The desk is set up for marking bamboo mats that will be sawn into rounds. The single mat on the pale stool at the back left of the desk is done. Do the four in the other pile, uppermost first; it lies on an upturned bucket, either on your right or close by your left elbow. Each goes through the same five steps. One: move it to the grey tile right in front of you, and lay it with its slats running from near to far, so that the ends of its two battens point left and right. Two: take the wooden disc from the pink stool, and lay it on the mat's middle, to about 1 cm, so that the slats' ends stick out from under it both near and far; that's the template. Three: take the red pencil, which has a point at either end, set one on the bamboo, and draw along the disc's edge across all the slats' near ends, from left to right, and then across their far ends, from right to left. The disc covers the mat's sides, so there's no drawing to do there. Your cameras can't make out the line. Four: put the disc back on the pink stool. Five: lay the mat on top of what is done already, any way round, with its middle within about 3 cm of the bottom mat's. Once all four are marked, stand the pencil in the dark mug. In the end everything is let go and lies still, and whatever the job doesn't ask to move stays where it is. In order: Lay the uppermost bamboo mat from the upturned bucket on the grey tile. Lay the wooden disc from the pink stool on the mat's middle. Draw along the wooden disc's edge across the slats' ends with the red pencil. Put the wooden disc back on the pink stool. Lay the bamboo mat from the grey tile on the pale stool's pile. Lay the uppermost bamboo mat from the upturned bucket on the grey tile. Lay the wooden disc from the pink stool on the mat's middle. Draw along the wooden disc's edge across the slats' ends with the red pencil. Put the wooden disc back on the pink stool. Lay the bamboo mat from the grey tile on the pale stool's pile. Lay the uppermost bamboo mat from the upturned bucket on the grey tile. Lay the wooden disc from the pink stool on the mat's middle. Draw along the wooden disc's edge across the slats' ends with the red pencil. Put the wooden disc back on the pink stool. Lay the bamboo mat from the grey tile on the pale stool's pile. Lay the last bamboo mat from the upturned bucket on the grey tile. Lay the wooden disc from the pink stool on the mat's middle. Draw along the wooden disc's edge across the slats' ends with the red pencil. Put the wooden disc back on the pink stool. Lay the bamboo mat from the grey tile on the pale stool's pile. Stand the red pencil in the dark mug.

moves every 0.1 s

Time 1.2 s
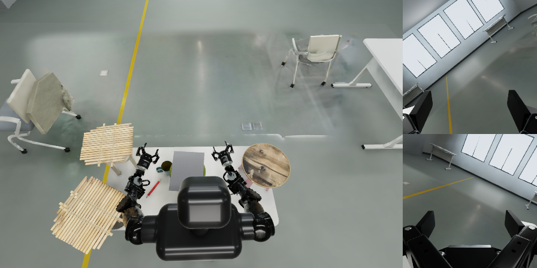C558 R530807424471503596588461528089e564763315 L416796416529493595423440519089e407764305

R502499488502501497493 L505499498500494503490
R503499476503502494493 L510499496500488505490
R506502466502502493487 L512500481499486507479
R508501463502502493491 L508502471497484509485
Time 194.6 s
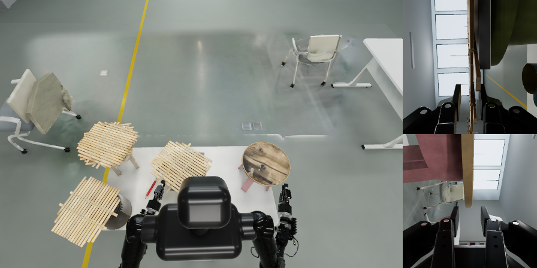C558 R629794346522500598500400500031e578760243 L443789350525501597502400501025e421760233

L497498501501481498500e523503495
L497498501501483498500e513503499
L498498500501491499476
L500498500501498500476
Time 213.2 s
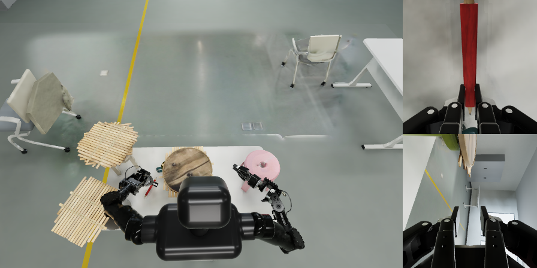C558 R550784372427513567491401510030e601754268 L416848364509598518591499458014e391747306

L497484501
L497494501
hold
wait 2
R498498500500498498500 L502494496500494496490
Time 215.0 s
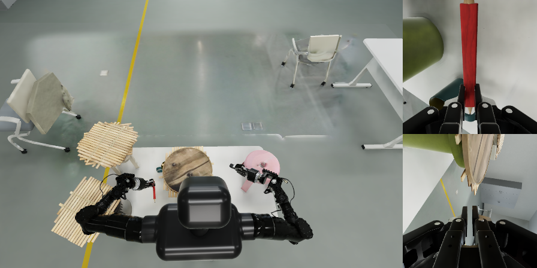C558 R544780372419531551469405508009e609745278 L424820353546586523583449523014e377733286

R494495500500496495500e509485511 L502479488493486488490
R496495501500495494500 L501480489493487488490
R496494501501495494500 L501480489493488488490
R494494500501495495492 L502479489493488487490
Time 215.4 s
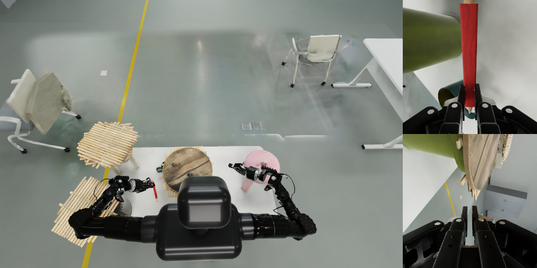C558 R542778371419537545461408505005e612741282 L426810349558578525566438542014e375727282

R494495500500495495492 L503479489492488487490
R494495500500496495500e505487512 L503480490492488486490
R494494500500496495500e506486511 L503480491492489486490
R496494500501495495500 L504481491492489486490
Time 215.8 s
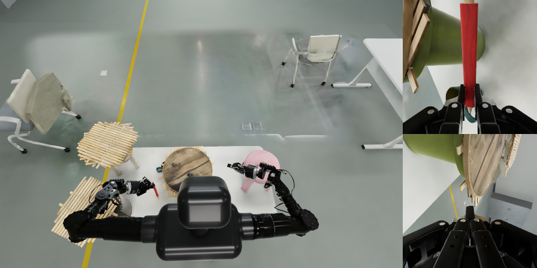C558 R540776371419543540455411503000e613737286 L428801347569567528543431558014e374721279

R495494501501495495500 L505480492492489486490
R495495500500496495500 L506482492492490486490
R494494500500496495500e503487511 L507483493492490486490
R494494499500495495500e503486512 L508483493492490485490
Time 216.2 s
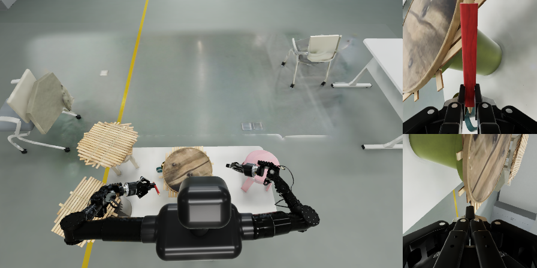C558 R538775370420548535449414501000e614734290 L431792345577554533518431570014e373717277

R496493501501495494500 L508483493492490484490
R495493500501495494500 L508484494492491484490
R494494500501496495500 L508485495492491485490
R494494499501496495500 L509485496492491484490
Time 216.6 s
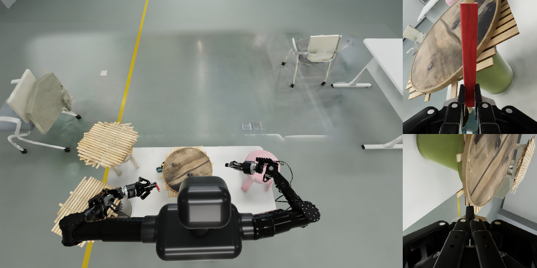C558 R536773370422554530442418497000e614731293 L434785344583539539492437578014e373715275

R494494499501495495500e501488511 L509484495492492484490
R494494499501495495500e501487511 L509485496492492484490
R496492501502496495500 L510485496492492483490
R495493499501495495500 L511486496493493483490
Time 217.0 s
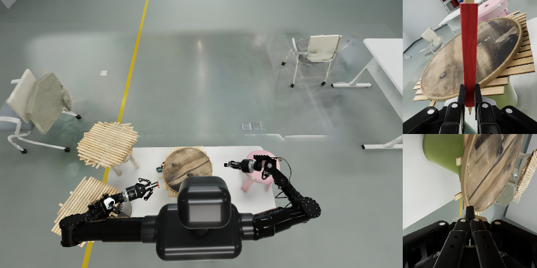C558 R534772369424559526438422493000e614728297 L438779343586524546472448581013e373715275

R495494499500495495500 L511488497493494484490
R496495501501497497500 L507493498496496490490
R496496500501498498500e500491506 L507495498497497491490
R496497499500498498500e500489506 L507494499496496489490
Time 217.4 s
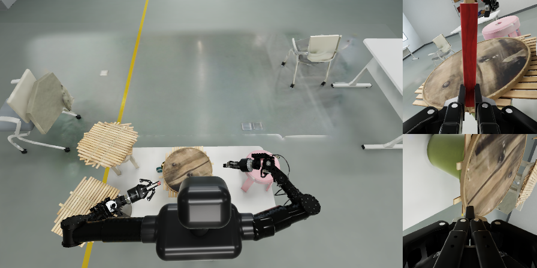C558 R533771368426563522434426490000e614725300 L441774343585510551456461581013e373718274

R497494501502498498500 L507494498496497490490
R498496502502498498500 L506496498497498492490
R498498500500498497500 L505501499498498494490e501513493
R497497499500498497500 L505505499498498495490e501516492
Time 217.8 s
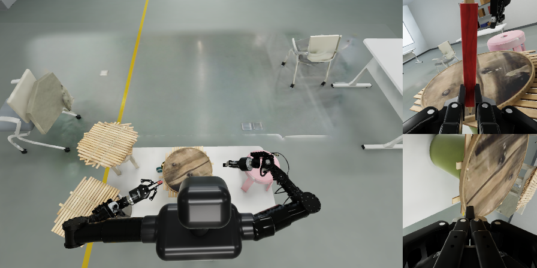C558 R532769368428566521431428488000e613723302 L443772343585503553450467580013e374721274

R496496500501498498500 L504509498497498495490
R496497499500498498500e499489506 L504507499498498496490
R497498499e500489505 L502504500499499497490
R499495503 L500503499
